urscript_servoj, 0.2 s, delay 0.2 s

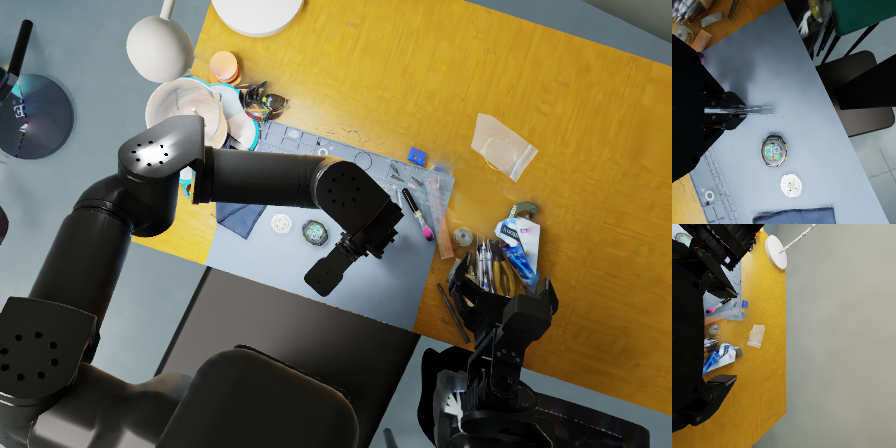R joints 27 -11 -10 -161 -30 78 -8, 364 -217 250, 82 14 -56, 15 -99 -3, 107. L joints -48 15 -86 -78 -50 -38 -71, 326 -20 16, 0 0 -100, 28 96 0, 8. Camera 265 10 1281, 4 2 -100, 44 -90 0
servoj([0.4628, -0.1970, -0.1815, -2.8056, -0.5163, 1.3551, -0.1446]) # right
rq_move(0) # right
servoj([-0.8446, 0.2704, -1.5072, -1.3570, -0.8663, -0.6637, -1.2473]) # left
rq_move(237) # left

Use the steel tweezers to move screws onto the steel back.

servoj([-0.8434, 0.2709, -1.5064, -1.3586, -0.8657, -0.6633, -1.2486]) # left
rq_move(198) # left
